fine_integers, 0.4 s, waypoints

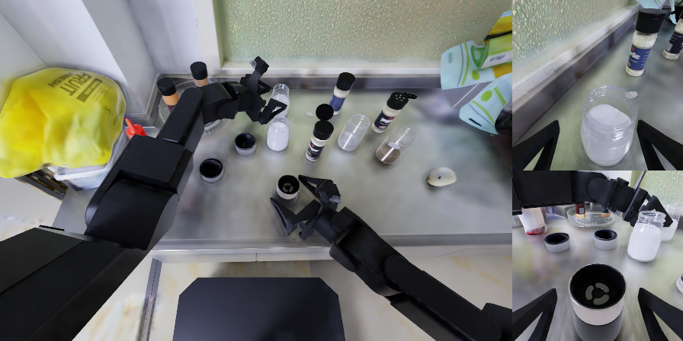R 426 -53 42, 74 64 -20, 65 -76 -1, 83. L 699 -32 52, 47 -81 -36, -87 -50 -1, 78. Base. Camera 216 25 488, 50 -1 -86, 0 -100 1
42565,-5276,4174,-20107,-7364,-16371,8251,69923,-3239,5202,19099,-11103,13163,7762,0,0,0

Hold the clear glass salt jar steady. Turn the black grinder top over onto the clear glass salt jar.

43117,-4798,3837,-20161,-7430,-16364,4256,70077,-3199,4563,19162,-11104,13121,4486,-4,-1,-5
